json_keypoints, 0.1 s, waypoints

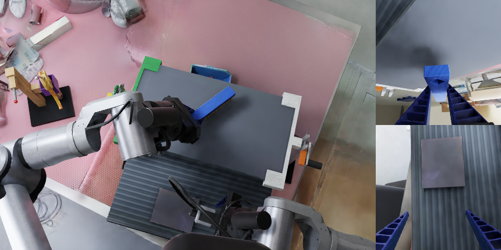R 196 -42 102, 2 46 -89, 98 -16 -7, 103. L 446 37 248, 38 -37 -85, 71 70 2, 28. Camera 137 17 1105, 31 4 -95, 13 -99 0
{"right": {"points": [194.0, -97.1, 208.3, 135.3, -32.1, 105.7, 256.5, -51.8, 97.7]}, "left": {"points": [400.4, 81.0, 350.3, 463.0, 53.9, 248.7, 428.9, 20.3, 247.9]}}

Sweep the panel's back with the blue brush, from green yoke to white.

{"right": {"points": [193.8, -96.5, 208.4, 134.9, -31.7, 105.7, 256.4, -51.5, 97.7]}, "left": {"points": [403.8, 97.8, 350.3, 456.2, 60.9, 248.4, 442.1, 46.7, 248.2]}}
